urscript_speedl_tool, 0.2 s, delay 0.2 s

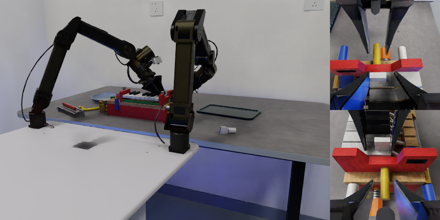R 37 276 1219, -68 66 32, 43 0 90, 26. L -20 256 1238, 63 71 -32, -44 -1 -90, 32. Camera 371, 0 26 97, 100 1 0

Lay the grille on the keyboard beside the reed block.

speedl(in_tool([0.003, 0.005, 0.000, 0.00, 0.00, 0.00]), a=5) # right
rq_move(174) # right
speedl(in_tool([0.000, 0.000, 0.000, 0.00, 0.00, 0.00]), a=5) # left
rq_move(156) # left
